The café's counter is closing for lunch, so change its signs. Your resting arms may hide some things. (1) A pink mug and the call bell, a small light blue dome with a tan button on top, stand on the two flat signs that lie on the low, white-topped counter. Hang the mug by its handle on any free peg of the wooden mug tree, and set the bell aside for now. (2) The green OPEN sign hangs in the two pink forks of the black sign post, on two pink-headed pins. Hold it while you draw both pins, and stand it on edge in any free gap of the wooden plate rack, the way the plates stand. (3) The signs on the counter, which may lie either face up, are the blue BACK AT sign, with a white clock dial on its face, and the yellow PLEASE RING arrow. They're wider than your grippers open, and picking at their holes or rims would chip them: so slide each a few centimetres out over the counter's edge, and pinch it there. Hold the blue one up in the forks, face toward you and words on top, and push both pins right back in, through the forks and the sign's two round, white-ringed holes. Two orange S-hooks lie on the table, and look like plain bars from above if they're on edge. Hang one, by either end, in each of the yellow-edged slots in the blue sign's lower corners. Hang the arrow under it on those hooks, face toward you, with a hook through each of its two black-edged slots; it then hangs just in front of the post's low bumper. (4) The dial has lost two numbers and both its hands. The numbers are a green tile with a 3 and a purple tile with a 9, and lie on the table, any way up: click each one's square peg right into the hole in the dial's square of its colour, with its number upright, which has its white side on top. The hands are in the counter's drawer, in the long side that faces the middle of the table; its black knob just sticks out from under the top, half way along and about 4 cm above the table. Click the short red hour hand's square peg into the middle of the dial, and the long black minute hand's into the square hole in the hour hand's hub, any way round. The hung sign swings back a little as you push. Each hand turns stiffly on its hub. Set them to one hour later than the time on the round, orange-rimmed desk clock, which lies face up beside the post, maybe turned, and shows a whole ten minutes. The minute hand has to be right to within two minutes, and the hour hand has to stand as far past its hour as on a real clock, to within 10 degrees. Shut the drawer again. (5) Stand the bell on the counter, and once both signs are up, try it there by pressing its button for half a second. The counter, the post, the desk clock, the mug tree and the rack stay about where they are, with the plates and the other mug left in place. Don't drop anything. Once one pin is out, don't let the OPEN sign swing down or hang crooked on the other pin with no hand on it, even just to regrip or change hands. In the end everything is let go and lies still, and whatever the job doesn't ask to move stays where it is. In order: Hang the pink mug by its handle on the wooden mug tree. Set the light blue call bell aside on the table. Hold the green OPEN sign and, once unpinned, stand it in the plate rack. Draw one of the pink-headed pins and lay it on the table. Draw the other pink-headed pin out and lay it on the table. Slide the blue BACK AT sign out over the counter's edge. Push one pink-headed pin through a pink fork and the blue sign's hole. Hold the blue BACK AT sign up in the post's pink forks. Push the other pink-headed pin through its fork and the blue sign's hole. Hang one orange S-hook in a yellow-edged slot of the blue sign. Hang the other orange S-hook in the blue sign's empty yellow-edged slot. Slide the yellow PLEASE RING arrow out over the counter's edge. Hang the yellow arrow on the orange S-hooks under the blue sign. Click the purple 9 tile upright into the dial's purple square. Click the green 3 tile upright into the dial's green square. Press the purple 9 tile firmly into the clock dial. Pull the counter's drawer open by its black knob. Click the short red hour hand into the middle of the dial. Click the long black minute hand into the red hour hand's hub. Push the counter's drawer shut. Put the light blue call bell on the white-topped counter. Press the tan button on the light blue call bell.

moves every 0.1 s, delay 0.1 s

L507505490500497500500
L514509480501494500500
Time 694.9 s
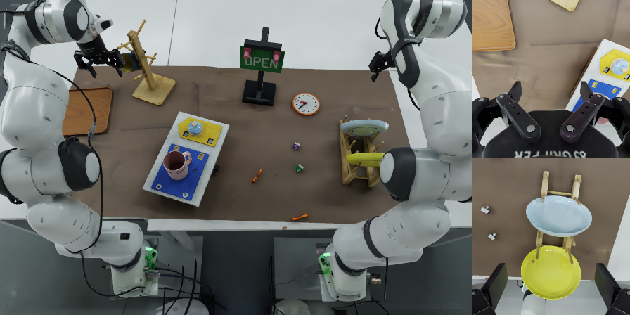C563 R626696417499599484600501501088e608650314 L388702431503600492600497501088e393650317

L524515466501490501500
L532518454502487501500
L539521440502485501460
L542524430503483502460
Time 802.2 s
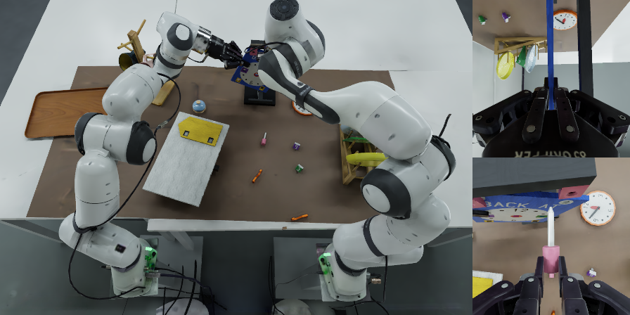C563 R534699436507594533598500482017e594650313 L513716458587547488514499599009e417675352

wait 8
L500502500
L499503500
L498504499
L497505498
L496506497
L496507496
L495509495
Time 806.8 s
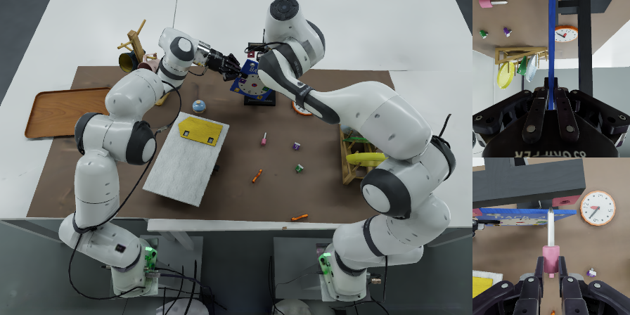C563 R534699436507594533598500482017e594650313 L511730457587547489513499599009e417674352

L500494499
L500497499
hold
hold
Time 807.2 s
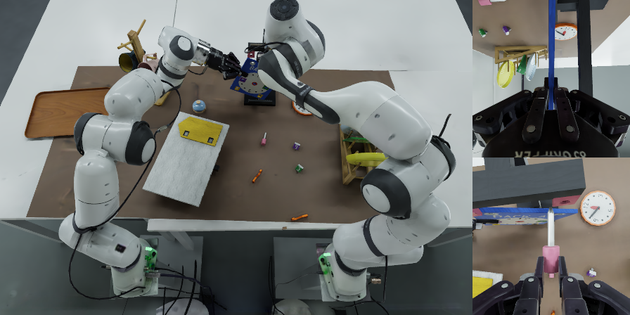C563 R534699436507594533598500482017e594650313 L512728457588547489513498599008e417674352

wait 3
L502502499498500495492
L504502499497498490492
L506503499496497485492
L507504499496496481492
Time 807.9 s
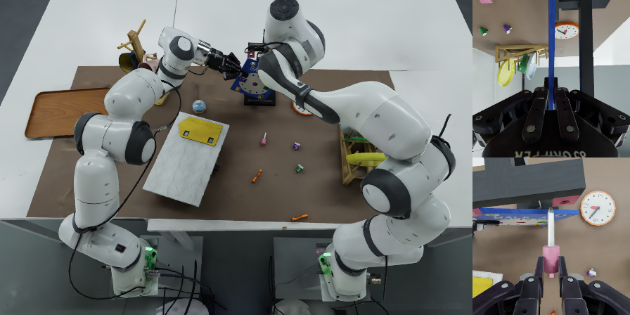C563 R534699436507594533598500482017e594650313 L513728456589543489513499599008e416674352

L506504499497496479492
L506504499497495479492
L505501499497495480492
L504500499497495480492
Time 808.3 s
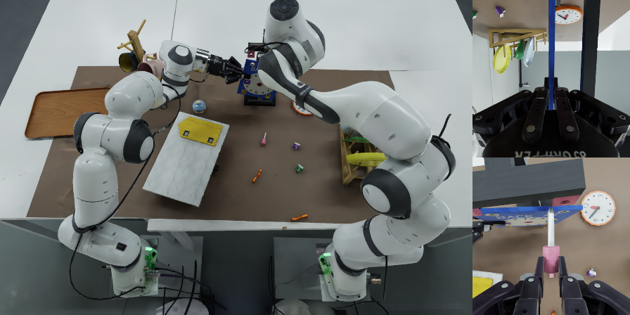C563 R534699436507594533598500482017e594650313 L515730455596527490510501599008e415675354

L502494499497496485492
L500491500498497489492
L499486502499498493492
L499483502500498494492
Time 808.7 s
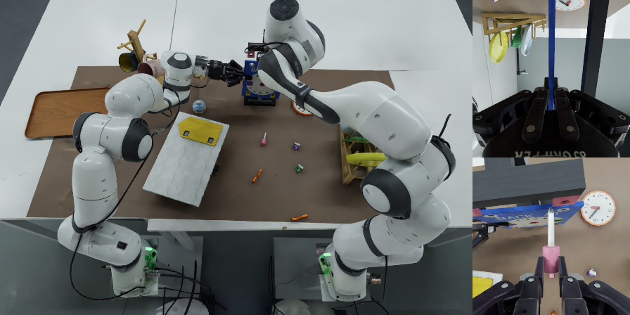C563 R534699436507594533598500482017e594650313 L516730455598517491509503600008e414676354

L499485503500498495492
L499487503500497495492
L498490503499497496492
L498492503499497496492
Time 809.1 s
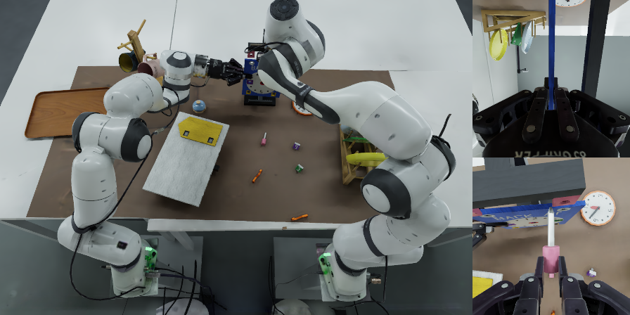C563 R534699436507594533598500482017e594650313 L516728454598517491509502600008e414676354

L498493503499497496492
L498493503499497496492
L498495502499498497492
L498498500
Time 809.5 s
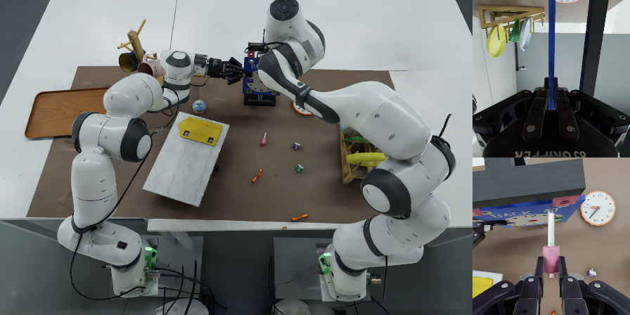C563 R534699436507594533598500482017e594650313 L516726456599514492508503600008e413676354

hold
L499501498
L500501498
hold
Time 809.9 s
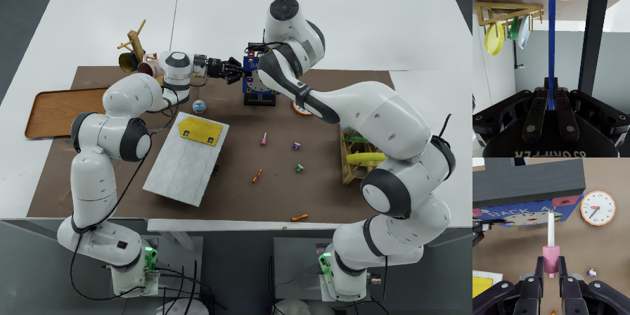C563 R534699436507594533598500482017e594650313 L516726456599513493507503600008e413675354

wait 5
L500500501
L500499501
L500498501
L500497501
L500496501
L500496501
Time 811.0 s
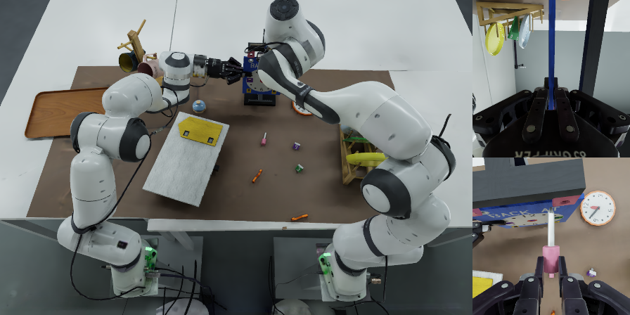C563 R534699436507594533598500482017e594650313 L516725455599513493507503600008e413675354

L500495501
L500495501
L500495501
L500495501
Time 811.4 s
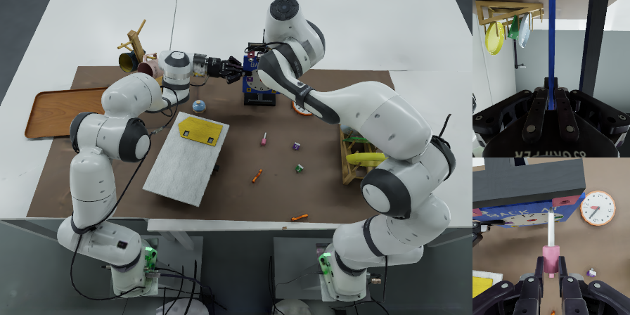C563 R534699436507594533598500482017e594650313 L516724455599513493507502600008e413675353

L500495501
L500495501
L500496501
L500498501
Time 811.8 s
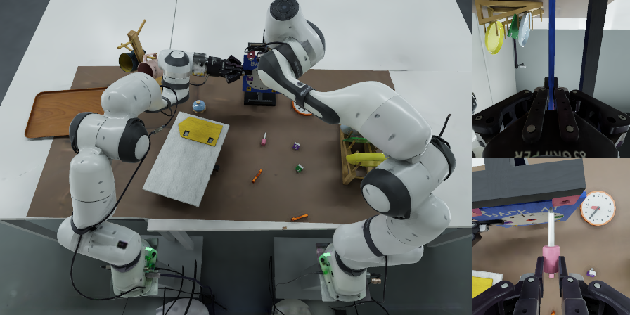C563 R534699436507594533598500482017e594650313 L516723455599513493507501600008e413674353

hold
hold
hold
L500497501499499500492
L500496502500499499492
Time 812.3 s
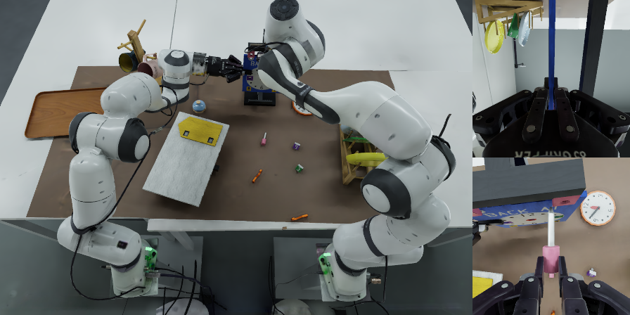C563 R534699436507594533598500482017e594650313 L516723455599513493507502600008e413674353

L500493502
L501491502
L501489501
L501488501
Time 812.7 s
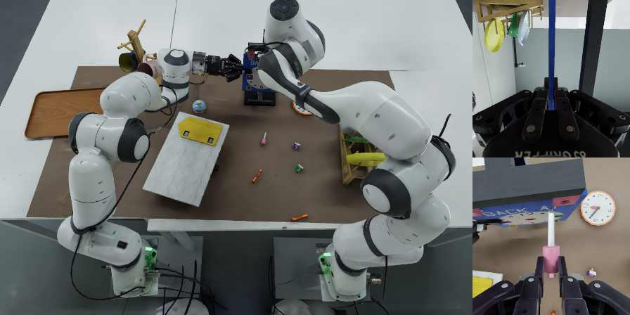C563 R534699436507594533598500482017e594650313 L516721455599512493507502600008e413674352

L501488501
L501489502
L501491502
L501493502
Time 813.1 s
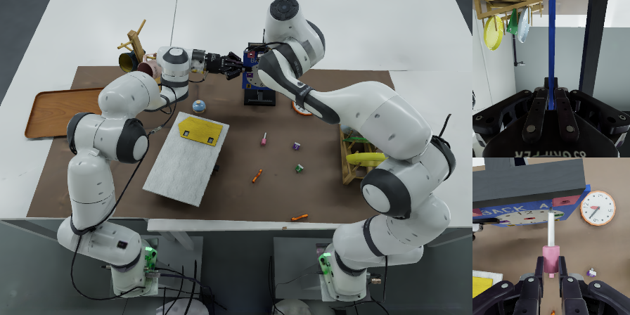C563 R534699436507594533598500482017e594650313 L516718455599512493506502600008e412673352

L501496502
L501498502
L501499502
L501499502
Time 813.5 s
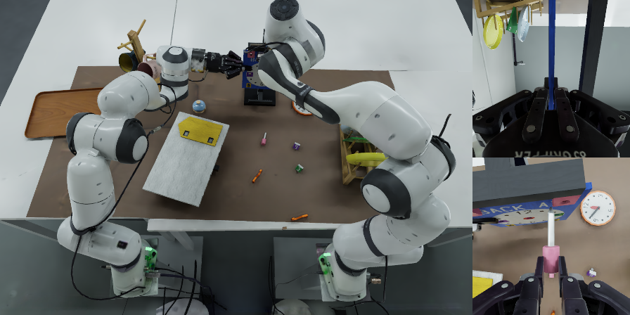C563 R534699436507594533598500482017e594650313 L516717455599512494506502600008e412672351

L501499502
L501499502
L501499502
L501499502
R504500499501497500490 L501499502
R508499499500495500490 L501499502
R511499498500494500490
R510499497500496500490
R510498496500496500490
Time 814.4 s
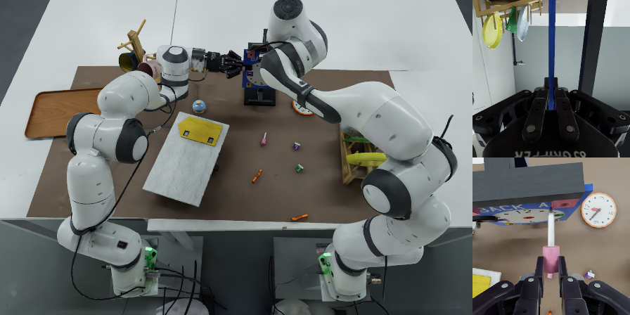C563 R535699436505594533599500486017e594650312 L516716455599512494506502600008e412672351

R510499495500495500490
R511499496500495500490
R513499496500495500490
R510499497501497500490
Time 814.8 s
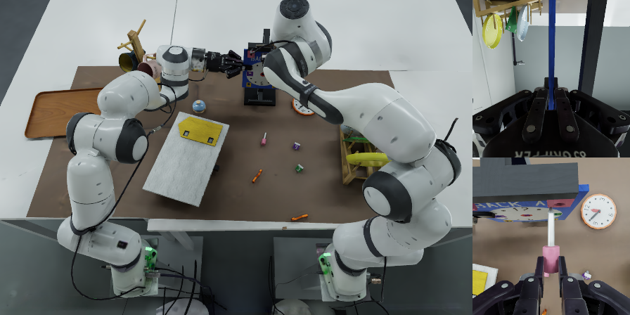C563 R537699435503594533600500491017e595649310 L516716455599512494506502600008e412672351

R507499497
R505499497
R503499497
R503499497
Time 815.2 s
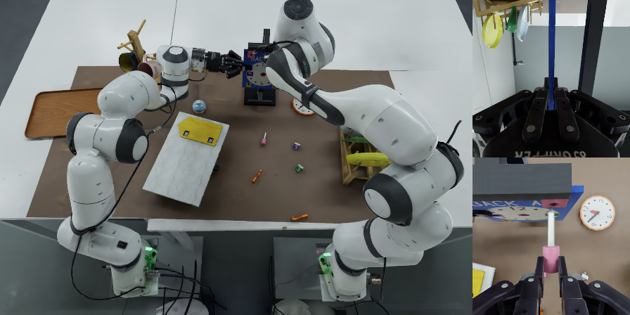C563 R538699435502594533600500493017e595649309 L516717455599512494506502600008e412672351

R503499498
R502499498
hold
hold
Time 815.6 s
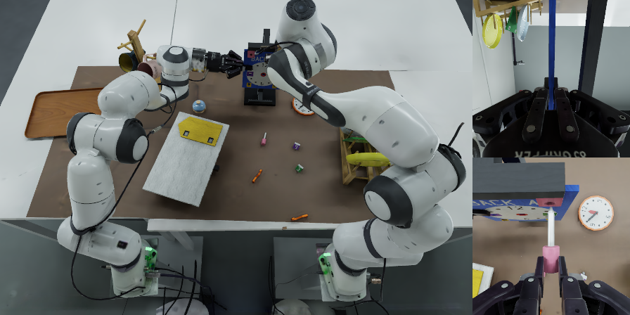C563 R540699435502594534600500493017e595649307 L516717455599512494506502600008e412672351

R497500500
R497501500
R498500501
hold
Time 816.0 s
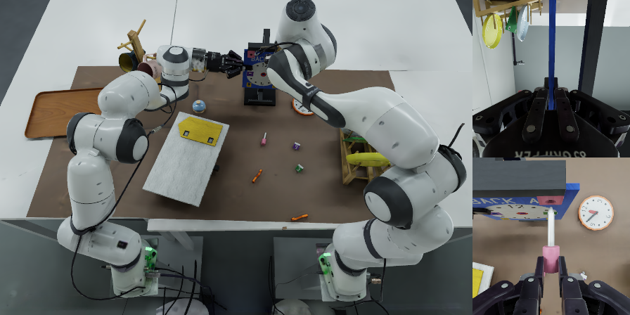C563 R539699434502594534600500493017e595649307 L516717455599512494506502600008e412673352

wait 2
R500500504498499501490 L500500500500500498492
R500500506496498502490 L500499500499499496492
R500500508496498502490 L500500500499499496492
R499500509497499502490
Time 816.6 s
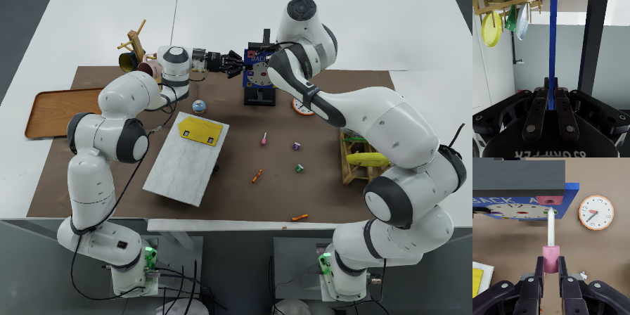C563 R540699435502594533600501493017e595649307 L516717456599510494506503600008e412673352

R497501508497499501490 L498500500
R496501506497499501490 L497500500
R496501506497499501490 L497500500
R496501505 L497500499
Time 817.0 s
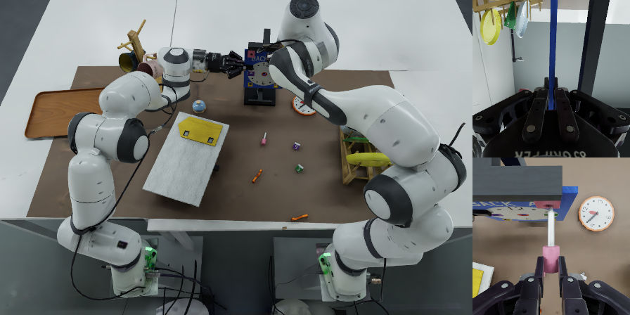C563 R540699436501594533600501493017e595649308 L517717456599509494506503600008e413673352

R496501505 L497500499
R496501504 L498499499
R496501503 L498499498
R497501502 L499500498
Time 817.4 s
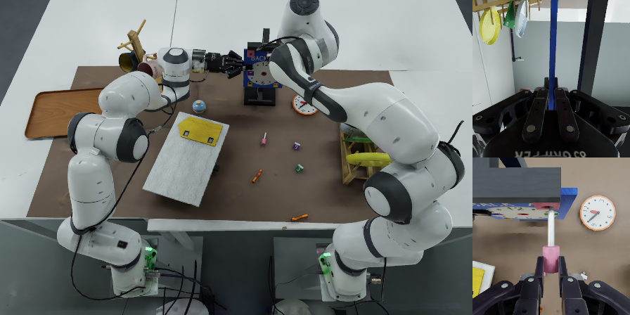C563 R540698436500595531600502494017e595649310 L516717456600508494505503600008e412673352

L499500497
L500500497
L500500497
L500500497
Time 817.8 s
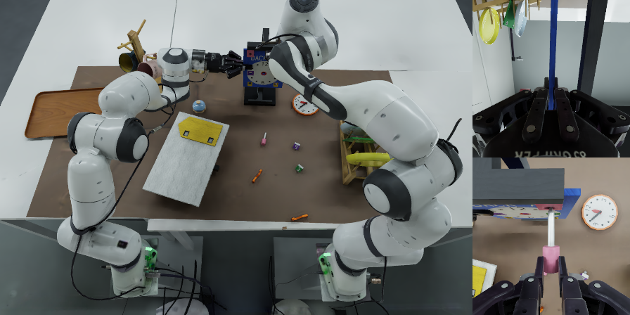C563 R539698437499595530600502494017e595650311 L516717456600508495505503600008e412673352

L500500497
L500500498
R502501500
R502500500
R502500500
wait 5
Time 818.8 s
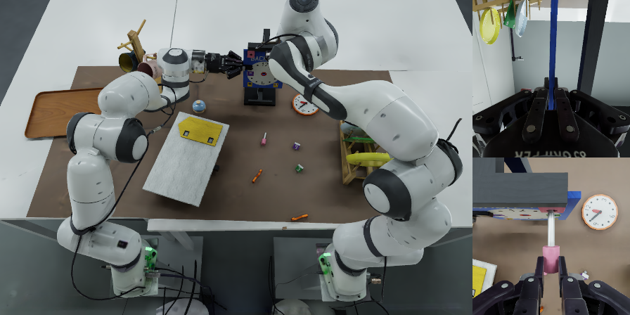C563 R539699437500595530600502494017e595650311 L516716456600508495505503600008e412673352

hold
R501500503
R501500506
R501500509
R501500512
R500500513
R500500515
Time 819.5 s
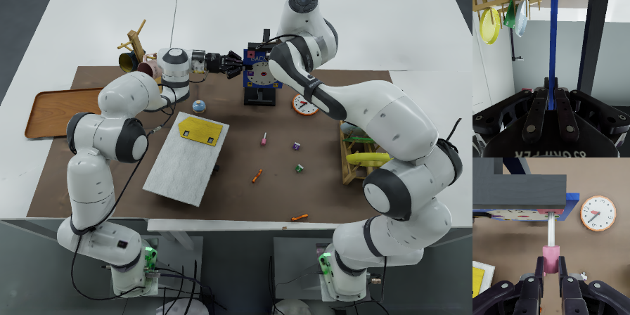C563 R540699437500595531600501495017e595650312 L516716456600508495505503600008e412673352

R500500517
R500500518
R500500515
R500499511
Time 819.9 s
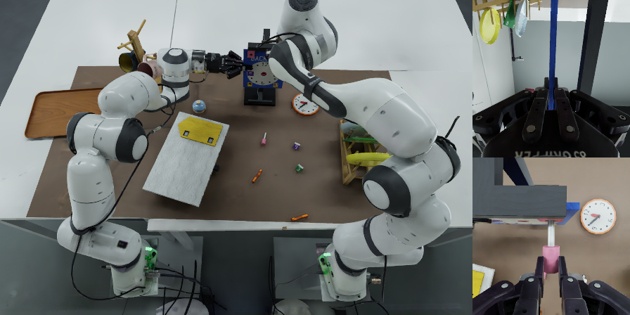C563 R540699440500595531600501495017e596650314 L516716456600508495505503600008e412673352

R500499508
R500499506
R500499505
R500499505
R499499505
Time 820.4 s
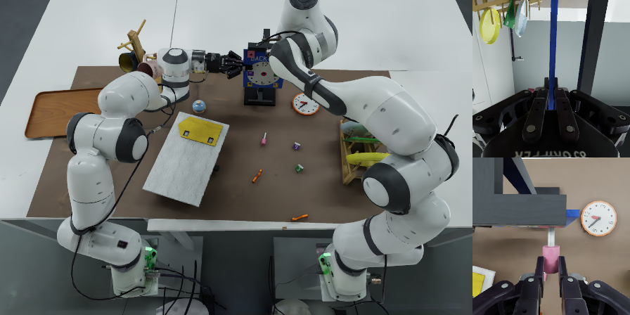C563 R540699442500595531600502495017e596651315 L516716456600508495505503600008e412673352

R499500503
hold
hold
R500500498
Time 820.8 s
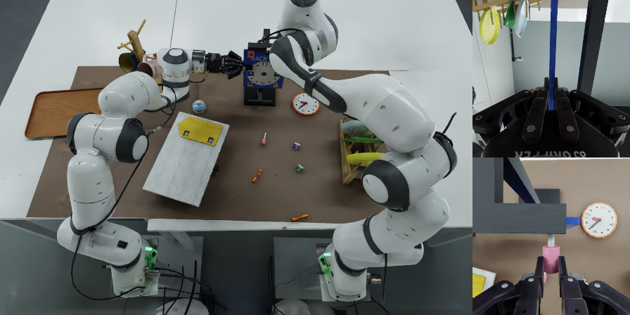C563 R540699443500595531600502495017e596651317 L516717456600508495505503600008e412673352

R500500498
R500500498
R500500498
hold
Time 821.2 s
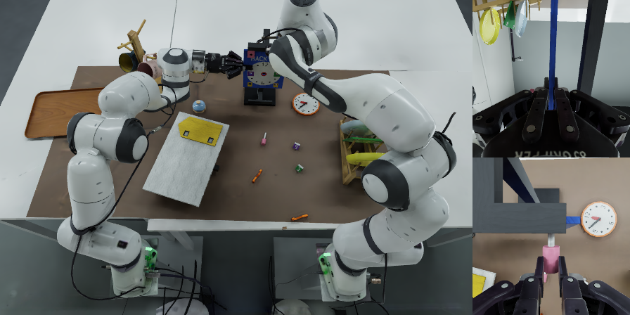C563 R540699443500595531600502494017e596652317 L516717456600508495505503600008e412673352

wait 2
R500500503
R500500507
R500500508
R500500511
